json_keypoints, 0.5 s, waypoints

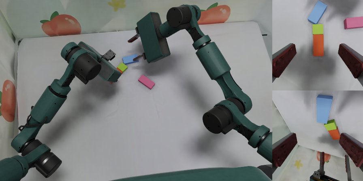R 557 -8 93, 11 60 -79, -96 -15 -24, 65. L 495 86 89, 26 -31 -92, -77 -64 0, 65. Camera 66 43 929, 36 -4 -93, -12 -99 0
{"right": {"points": [543.8, -81.0, 188.2, 597.3, -2.3, 103.7, 516.2, -14.7, 83.1]}, "left": {"points": [464.1, 123.3, 199.1, 462.4, 59.4, 89.1, 527.7, 113.2, 89.4]}}

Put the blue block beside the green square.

{"done": true}
